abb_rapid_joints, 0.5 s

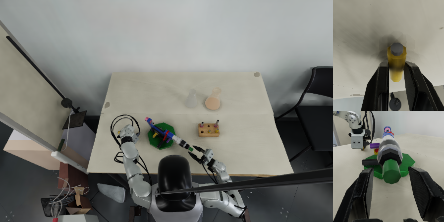R joints 8 -44 8 -14 44 -11 42, 244 -108 99, 61 79 4, 79 -61 -6, 39. L joints -82 37 -78 83 43 -35 -42, 393 309 12, 24 44 -87, -82 56 6, 16. Camera -96 17 1053, 53 1 -85, -3 -100 -3
T_ROB_R: MoveAbsJ [7.9,-44.5,8.3,-14.2,43.8,-11.0,42.2], vmax, fine, tool0;
T_ROB_R: g_MoveTo 39.5;
T_ROB_L: MoveAbsJ [-81.5,36.6,-77.7,83.2,42.7,-35.4,-41.8], vmax, fine, tool0;
T_ROB_L: g_MoveTo 15.9;

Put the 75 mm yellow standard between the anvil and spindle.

T_ROB_R: g_MoveTo 39.9;
T_ROB_L: MoveAbsJ [-91.8,19.5,-105.4,121.9,14.1,-62.1,-43.5], vmax, fine, tool0;
T_ROB_L: g_MoveTo 0.0;
